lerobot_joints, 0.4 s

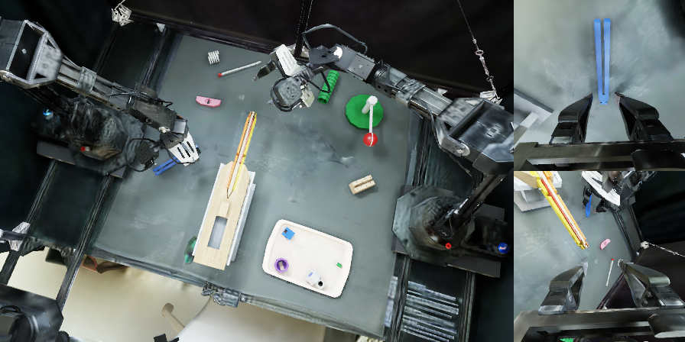R joints -34 18 1 52 46 -129, 195 50 178, -21 71 -67, 47 67 57, 61. L joints 8 -3 54 0 39 139, 37 232 12, -1 1 -100, 67 75 0, 43. Camera -204 -40 936, 24 7 -97, 26 -97 0
{"right_j1.pos": -33.8, "right_j2.pos": 18.3, "right_j3.pos": 1.5, "right_j4.pos": 51.7, "right_j5.pos": 46.2, "right_j6.pos": -128.7, "right_grip.pos": 98, "left_j1.pos": 8.4, "left_j2.pos": -2.5, "left_j3.pos": 53.7, "left_j4.pos": 0.4, "left_j5.pos": 38.9, "left_j6.pos": 139.0, "left_grip.pos": 69}

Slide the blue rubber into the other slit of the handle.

{"right_j1.pos": -34.2, "right_j2.pos": 19.0, "right_j3.pos": 1.3, "right_j4.pos": 52.0, "right_j5.pos": 46.4, "right_j6.pos": -128.9, "right_grip.pos": 100, "left_j1.pos": 8.4, "left_j2.pos": -2.9, "left_j3.pos": 53.8, "left_j4.pos": 0.4, "left_j5.pos": 39.2, "left_j6.pos": 138.9, "left_grip.pos": 0}
